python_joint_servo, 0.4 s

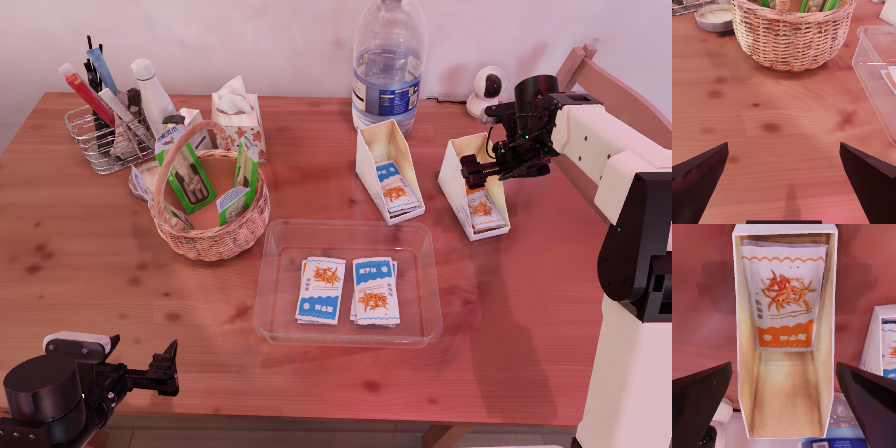R joints -2 122 104 -46 -7 -13, 515 -300 104, 40 8 -91, -22 98 -1, 79. L joints -8 15 11 -27 1 -2, 216 271 91, 81 -14 -57, -13 -99 6, 88. Camera -20 0 696, 59 -2 -80, -3 -100 0
right.servo_j([-0.034, 2.135, 1.814, -0.801, -0.128, -0.222])
right.gripper.move(0.079)
left.servo_j([-0.141, 0.268, 0.185, -0.472, 0.025, -0.037])
left.gripper.move(0.088)

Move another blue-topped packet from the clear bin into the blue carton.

right.servo_j([-0.047, 2.008, 1.779, -0.880, -0.153, -0.234])
